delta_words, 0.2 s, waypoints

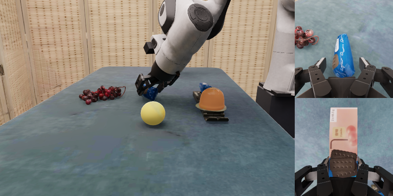R 126 100 1122, -9 97 -23, 92 0 -38, 47. L 7 211 779, -35 70 62, 87 0 49, 66. Camera 241, 0 29 96, 100 1 0

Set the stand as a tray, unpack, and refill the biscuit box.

R right 0 tipaway 0 close 17 L right 3 near 2 tipnear 1 close 4
